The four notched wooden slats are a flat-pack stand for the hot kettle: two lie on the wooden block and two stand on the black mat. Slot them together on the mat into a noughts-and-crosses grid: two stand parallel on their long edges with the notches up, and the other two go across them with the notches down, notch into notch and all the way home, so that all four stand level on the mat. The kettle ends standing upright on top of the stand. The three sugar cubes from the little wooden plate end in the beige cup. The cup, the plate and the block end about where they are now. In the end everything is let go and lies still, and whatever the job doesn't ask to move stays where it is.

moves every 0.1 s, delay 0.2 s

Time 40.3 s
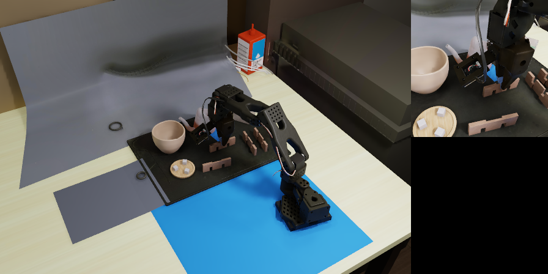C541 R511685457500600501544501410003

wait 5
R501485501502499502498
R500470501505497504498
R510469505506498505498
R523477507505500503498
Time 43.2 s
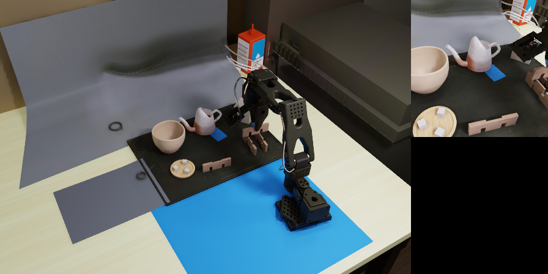C541 R533677462501600500535499406003

R499500500499500500498
R499501500498499499498
R498504499497499499498
R498504500497500499498
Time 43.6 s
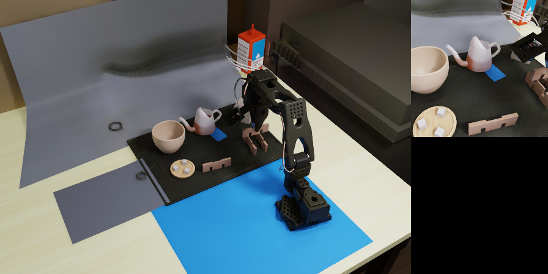C541 R533677462502600498535498406003

R499506500496499498498
R499508501496499499498
R497505500
R496502500500498500498
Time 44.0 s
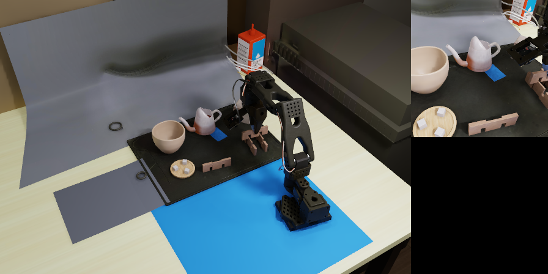C541 R533680462503600494536493407003

R496502501
R498504501499500500498
R499506501
R499505501499499500498
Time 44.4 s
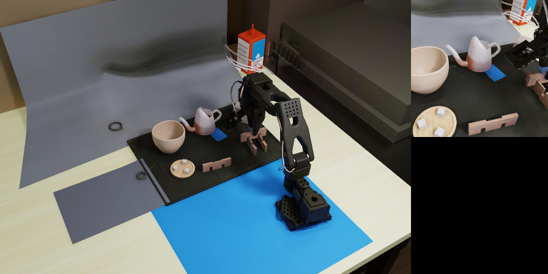C541 R532681461504600493537492407003

R499504501
R499503502
R499504502500500500498
R500504502
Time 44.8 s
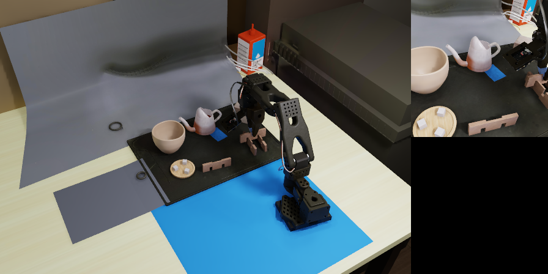C541 R532682462504600493537492407003

R500505501
R500507499497500499498
R500506499497500499498
R501506498497500499499
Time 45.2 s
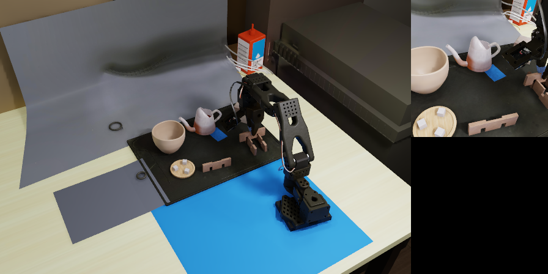C541 R531682463503600494537493407003

hold
hold
hold
R501500501504502502498
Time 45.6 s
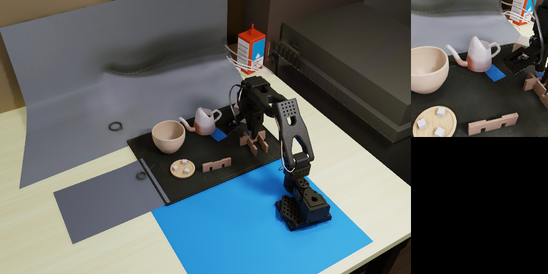C541 R532685462505599490537489408003

R502501502510505504498
R503504499505504502498
R503506498
R502505498
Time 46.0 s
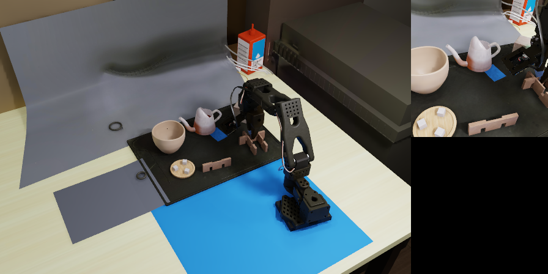C541 R531685463501600499535499406003

R502504499
R502504499
R502503499
R501503499
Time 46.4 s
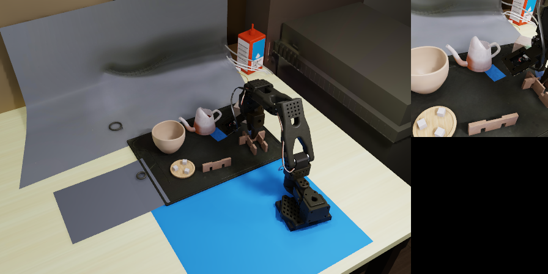C541 R531685463501600501535500406003

R501504499
R501503500
R501502499
R501502499
R501502499
